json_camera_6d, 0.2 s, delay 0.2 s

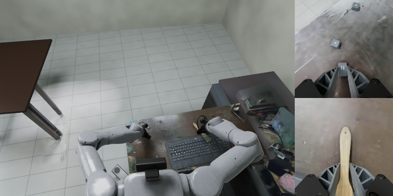R 404 247 1329, -14 29 95, 88 -40 26, 16. L -15 277 1333, 27 23 93, 81 47 -35, 16. Camera 1266, -3 -57 -82
{"right": {"position": [0.404, 0.247, 1.329], "rotation": [-0.457, -0.867, 0.201, 0.878, -0.404, 0.256], "gripper": 0.016}, "left": {"position": [-0.015, 0.277, 1.333], "rotation": [0.516, -0.854, 0.065, 0.813, 0.465, -0.350], "gripper": 0.016}}

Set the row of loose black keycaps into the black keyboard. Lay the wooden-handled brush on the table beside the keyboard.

{"right": {"position": [0.410, 0.225, 1.318], "rotation": [-0.380, -0.901, 0.207, 0.918, -0.341, 0.201], "gripper": 0.000}, "left": {"position": [0.001, 0.272, 1.301], "rotation": [0.562, -0.826, 0.041, 0.774, 0.507, -0.379], "gripper": 0.000}}
